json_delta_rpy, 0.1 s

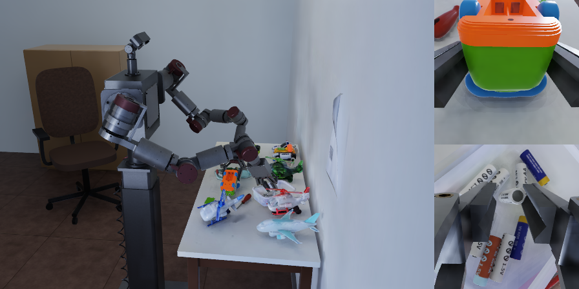R 586 -80 55, 38 45 -81, 92 -28 28, 23. L 395 5 57, -10 -82 -56, -99 12 0, 60. Camera 515 -1774 879, -10 93 -34, 99 11 0

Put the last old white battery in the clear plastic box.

{"right": {"position": {"x": -4.9, "y": -2.6, "z": 11.0}}, "left": {"position": {"x": 0.5, "y": -2.1, "z": 3.1}, "rotation": {"roll": -0.5, "pitch": -0.1, "yaw": 0.2}, "grip": 0.52}}
